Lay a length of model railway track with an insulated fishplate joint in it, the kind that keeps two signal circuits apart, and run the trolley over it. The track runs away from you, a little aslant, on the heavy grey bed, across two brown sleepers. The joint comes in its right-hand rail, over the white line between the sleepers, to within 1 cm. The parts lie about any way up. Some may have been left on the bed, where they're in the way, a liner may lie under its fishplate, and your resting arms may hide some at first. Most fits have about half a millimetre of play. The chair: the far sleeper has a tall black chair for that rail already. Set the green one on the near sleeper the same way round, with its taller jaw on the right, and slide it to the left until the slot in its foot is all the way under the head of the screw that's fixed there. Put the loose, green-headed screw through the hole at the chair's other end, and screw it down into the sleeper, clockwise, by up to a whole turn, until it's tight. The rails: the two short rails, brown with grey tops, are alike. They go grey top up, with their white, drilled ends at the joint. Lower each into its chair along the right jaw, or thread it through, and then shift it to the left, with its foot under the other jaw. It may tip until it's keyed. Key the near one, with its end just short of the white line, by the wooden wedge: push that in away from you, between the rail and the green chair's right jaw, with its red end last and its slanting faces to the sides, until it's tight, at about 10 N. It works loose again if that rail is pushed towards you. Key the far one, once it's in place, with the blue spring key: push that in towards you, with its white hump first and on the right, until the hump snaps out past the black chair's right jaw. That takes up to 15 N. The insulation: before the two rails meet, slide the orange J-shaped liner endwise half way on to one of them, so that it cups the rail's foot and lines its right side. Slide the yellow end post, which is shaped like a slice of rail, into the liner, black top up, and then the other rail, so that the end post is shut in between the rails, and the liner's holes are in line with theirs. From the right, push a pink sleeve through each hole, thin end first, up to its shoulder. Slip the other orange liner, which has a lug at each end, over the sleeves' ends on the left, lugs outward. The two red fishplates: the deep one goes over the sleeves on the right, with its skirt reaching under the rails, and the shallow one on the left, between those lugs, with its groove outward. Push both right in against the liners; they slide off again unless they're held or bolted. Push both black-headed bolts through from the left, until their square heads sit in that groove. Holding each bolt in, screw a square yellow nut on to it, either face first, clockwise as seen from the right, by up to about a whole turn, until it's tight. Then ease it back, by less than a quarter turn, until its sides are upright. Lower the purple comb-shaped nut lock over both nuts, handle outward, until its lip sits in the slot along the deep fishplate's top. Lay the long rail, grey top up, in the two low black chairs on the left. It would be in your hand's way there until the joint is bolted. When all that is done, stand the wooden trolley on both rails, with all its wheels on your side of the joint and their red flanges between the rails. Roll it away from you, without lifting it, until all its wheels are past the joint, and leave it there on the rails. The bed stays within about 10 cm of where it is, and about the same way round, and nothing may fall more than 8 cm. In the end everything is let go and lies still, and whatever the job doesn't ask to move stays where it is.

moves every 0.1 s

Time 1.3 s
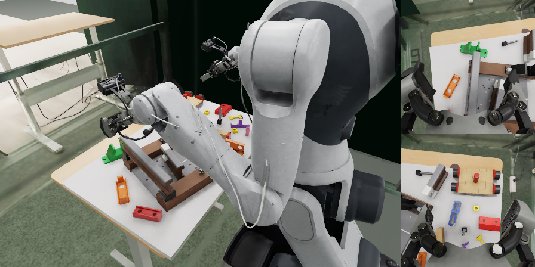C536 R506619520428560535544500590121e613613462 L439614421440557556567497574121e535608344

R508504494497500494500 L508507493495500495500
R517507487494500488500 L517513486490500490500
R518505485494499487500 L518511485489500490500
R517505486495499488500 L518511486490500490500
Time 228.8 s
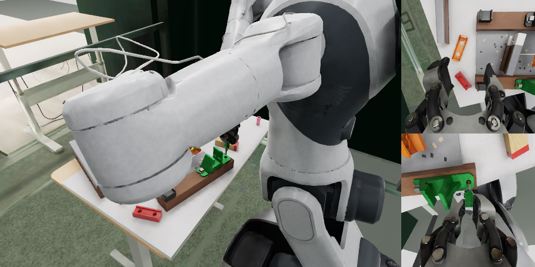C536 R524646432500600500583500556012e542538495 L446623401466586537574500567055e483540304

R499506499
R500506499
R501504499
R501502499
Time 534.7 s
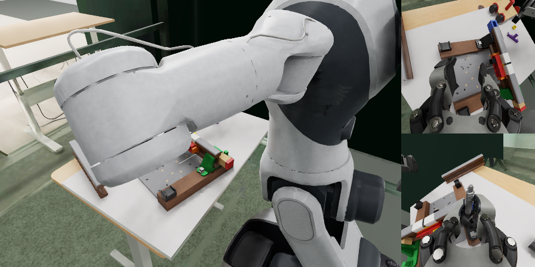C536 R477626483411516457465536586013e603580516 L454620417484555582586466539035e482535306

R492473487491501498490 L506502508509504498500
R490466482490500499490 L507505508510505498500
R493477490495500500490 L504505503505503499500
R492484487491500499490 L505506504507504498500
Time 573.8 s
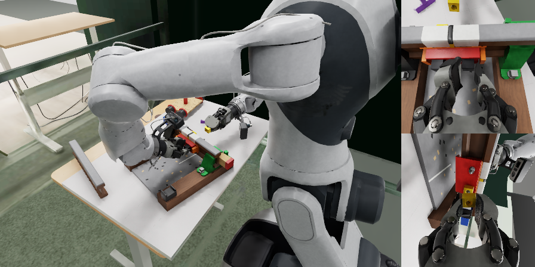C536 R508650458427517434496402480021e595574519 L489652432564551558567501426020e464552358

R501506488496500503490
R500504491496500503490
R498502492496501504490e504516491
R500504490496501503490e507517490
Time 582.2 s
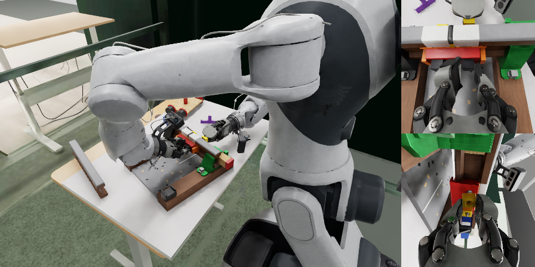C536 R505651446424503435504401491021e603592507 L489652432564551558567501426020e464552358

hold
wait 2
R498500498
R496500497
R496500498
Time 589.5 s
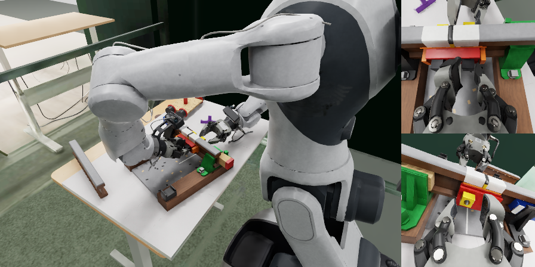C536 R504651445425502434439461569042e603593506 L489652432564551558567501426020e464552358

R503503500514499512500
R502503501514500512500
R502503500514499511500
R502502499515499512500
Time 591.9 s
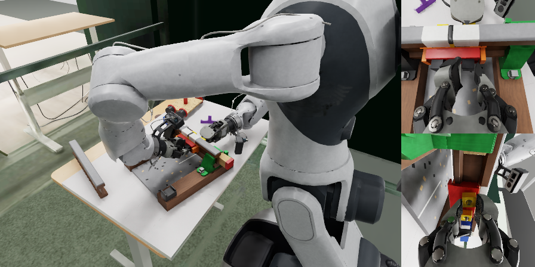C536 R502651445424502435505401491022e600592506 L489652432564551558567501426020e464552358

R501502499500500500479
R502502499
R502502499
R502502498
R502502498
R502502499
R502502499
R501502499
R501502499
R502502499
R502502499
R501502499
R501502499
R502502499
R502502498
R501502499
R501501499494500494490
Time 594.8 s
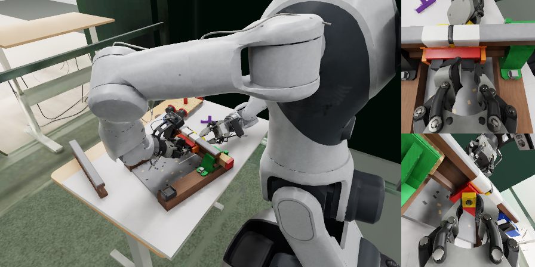C536 R502652444425503434452429551022e601593506 L489652432564551558567501426020e464552358

R500499500485500488490
R500499500486501488490
R500499500486501488490
R500499500486501488490
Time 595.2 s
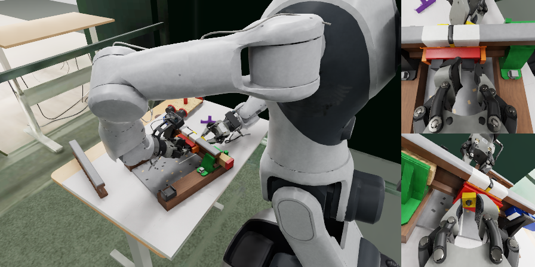C536 R502652444425503434441451565022e601593506 L489652432564551558567501426020e464552358

R499498500486501488490
R499498500486501488490
R499498500485501489490
R499499500485501488490
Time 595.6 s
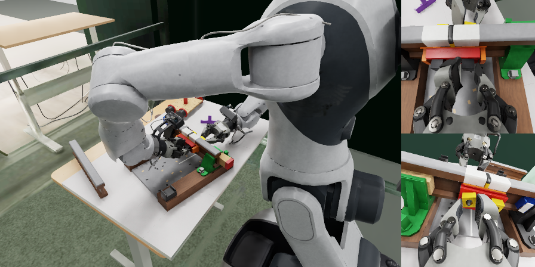C536 R502652443425503434435478573022e602593505 L489652432564551558567501426020e464552358

R499499501486500488490
R499499501492500494490
hold
hold
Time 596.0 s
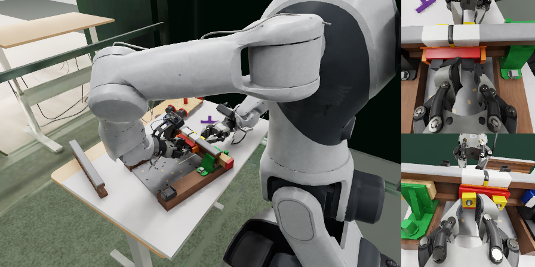C536 R503651443425503434434490574022e602594505 L489652432564551558567501426020e464552358

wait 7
R500499500500501500521
R500500500500500500521
R502500501500500500517
R506504500
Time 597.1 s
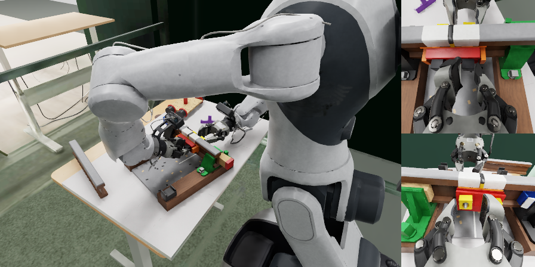C536 R502650444424501435435490575041e602594505 L489652432564551558567501426020e464552358

R507504501507499504500
R508505501514499509500
R507505499515498511500
R506505497515498511500
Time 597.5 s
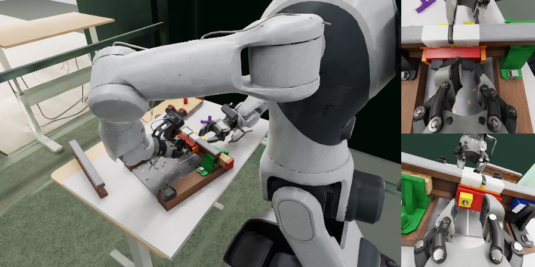C536 R503650445424501435438468572041e603593506 L489652432564551558567501426020e464552358

R504506498515499511500
R504505497514498511500
R504505497515498511500
R503504496515499511500
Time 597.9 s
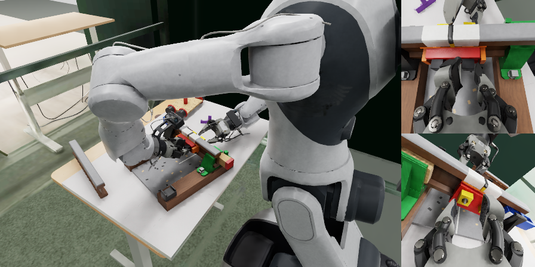C536 R503650446424501435446442561041e602593506 L489652432564551558567501426020e464552358

R504505496515499510500
R504505497515499511500
R504504498515499511500
R504506498515499510500e494496504
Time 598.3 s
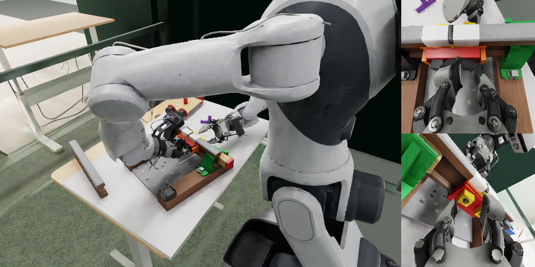C536 R503650445424501435459422547041e602592506 L489652432564551558567501426020e464552358

R504505498514499511500e494496504
R504505498515498511500
R503505498515498511500
R502504498515499511500
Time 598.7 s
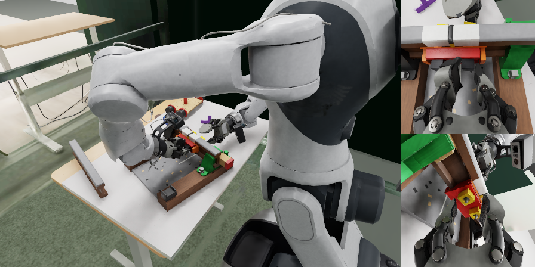C536 R503651446424502435474407528041e600591507 L489652432564551558567501426020e464552358

R503504498515499511500
R504503497514499511500
R503504498514499511500
R503504498515499511500
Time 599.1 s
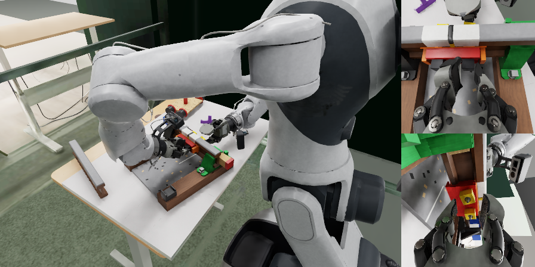C536 R503651446424502435492401506041e599591508 L489652432564551558567501426020e464552358

R501504497515500512500
R500503495514499512500
R500504494508499506495
R499503496502500501495e505506495
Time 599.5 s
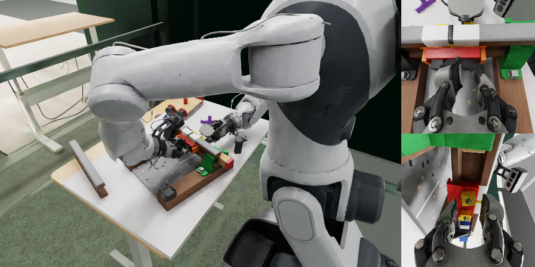C536 R501651445424502434505401491039e599591507 L489652432564551558567501426020e464552358

R501503496500500499460e506505495
R503504497500500499463
R504504497500500499477
R504503497500500499479
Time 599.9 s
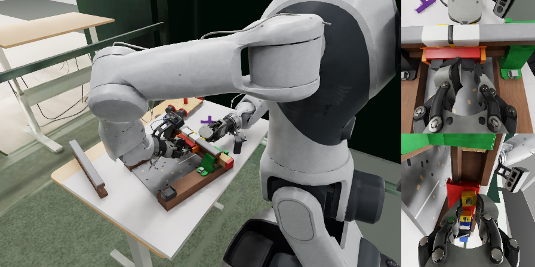C536 R501651445424502435505401491022e600593506 L489652432564551558567501426020e464552358

R504503497500499499479
R504503497500499499479
R504503497
R504503497
R504503497
R504503497
R504503497
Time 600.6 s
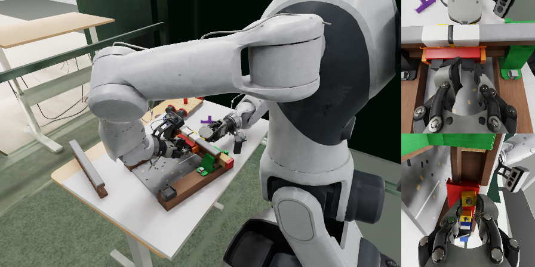C536 R501651445424502435504400492022e600593506 L489652432564551558567501426020e464552358

R503503497
R503503498
R503502498
R503502498
R503502498
R503502498
R503502498
R502502498
R502502498
R503502498
R503502498
R502501499494500495490
R501501499488500489490
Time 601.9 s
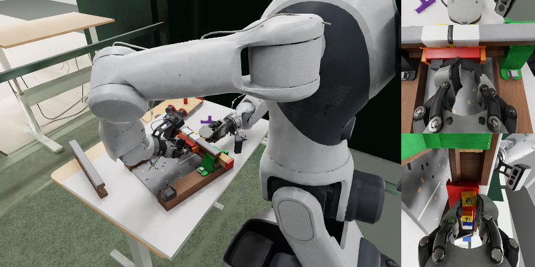C536 R501651445424502435499400498022e600593506 L490652432564551558567501426020e464552358

R501501499486499488490
R501500499486499488490
R501500499487500488490
R501500499487500488490
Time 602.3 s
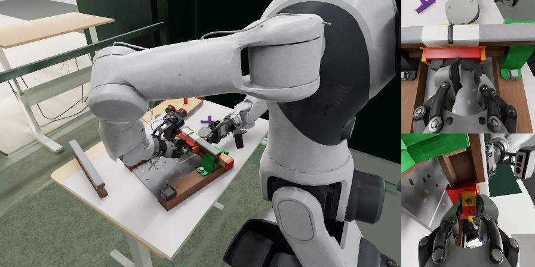C536 R501652445424503435480404519022e600592506 L490652432564551558567501426020e464552358

R501499499486500488490
R501499499485500488490
R501498499485500488490
R500498499486500489490
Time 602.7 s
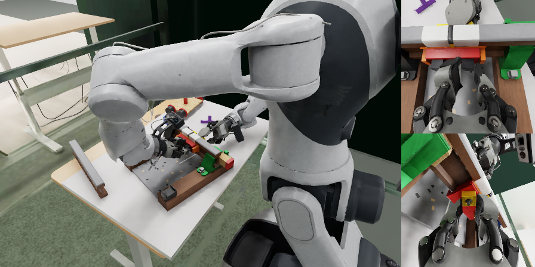C536 R501652444425504434463415538022e600593506 L490652432564551558567501426020e464552358

R500498499486501489490
R500497499485501488490
R500497499485500488490
R500497499485500489490
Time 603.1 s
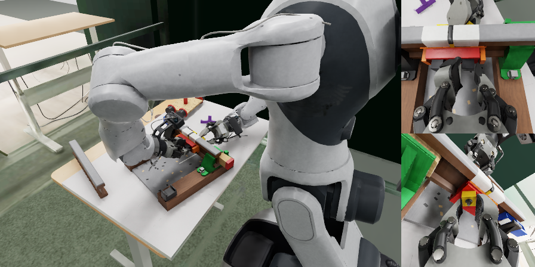C536 R502652444425504434449434555022e601593506 L490652432564550558567501426020e464552358

R499496500485501489490
R499496500485501489490
R499496500485500489490
R499496500485500488490
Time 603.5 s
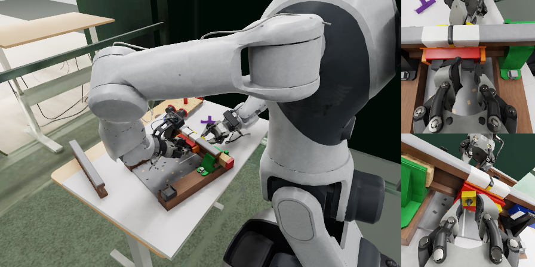C536 R502652444425504434439457567022e601593505 L490652432564550558567501426020e464552358

R498495500485501488490
R498495500485501489490
R498495500484501489490
R497496501484501488490
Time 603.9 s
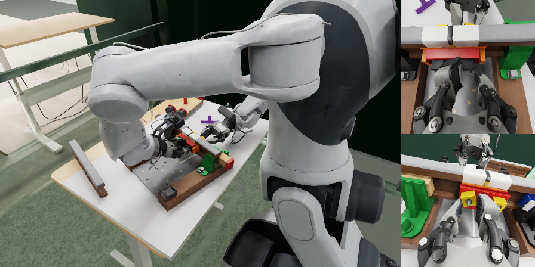C536 R502652443425504434434484573024e602594505 L490652432564550558567501426020e464552358

R497496501491501494490
R497496501
R497496501e496498502
R497496501e496498502
